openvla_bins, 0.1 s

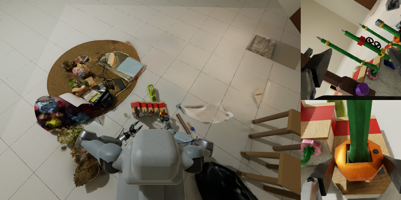R 150 166 1440, -17 -58 80, 98 -17 9, 68. L -99 237 1219, 75 -64 20, 37 65 67, 80. Camera 1453, 2 -41 -91

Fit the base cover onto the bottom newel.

128 129 130 128 128 128 69 128 128 128 128 128 128 202
